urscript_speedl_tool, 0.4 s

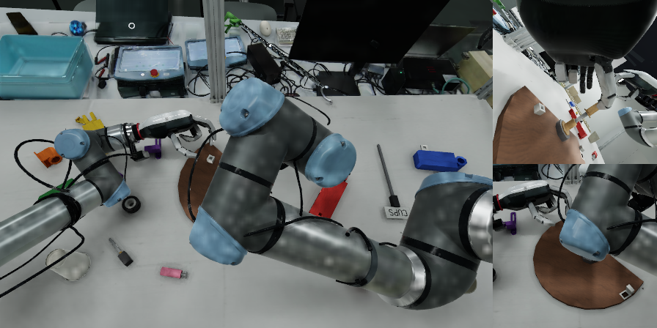R 20 575 421, -19 98 -7, -39 -1 92, 36, tips -29 110 191, -30 161 192, -52 159 185, -19 106 114, -62 116 85. L -95 682 461, 69 -24 -69, -67 15 -73, 61, tips -66 -92 182, -64 -172 185, -84 -159 173, -37 -102 119, -79 -117 77. Camera 844, 4 86 50, 100 -5 0

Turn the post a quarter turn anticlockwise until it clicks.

speedl(in_tool([0.012, 0.000, 0.040, 0.02, -0.31, 0.05]), a=5) # right
rq_move(149) # right
set_thumb([0.000, 0.000, 0.000]) # right
set_index([0.000, 0.002, 0.001]) # right
set_middle([0.000, 0.000, 0.000]) # right
set_ring([0.000, 0.000, 0.000]) # right
set_little([0.000, 0.000, 0.000]) # right
speedl(in_tool([0.000, 0.000, 0.000, 0.00, 0.00, 0.00]), a=5) # left
rq_move(110) # left
set_thumb([0.000, 0.000, 0.000]) # left
set_index([0.000, 0.000, 0.000]) # left
set_middle([0.000, 0.000, 0.000]) # left
set_ring([0.000, 0.000, 0.000]) # left
set_little([0.000, 0.000, 0.000]) # left
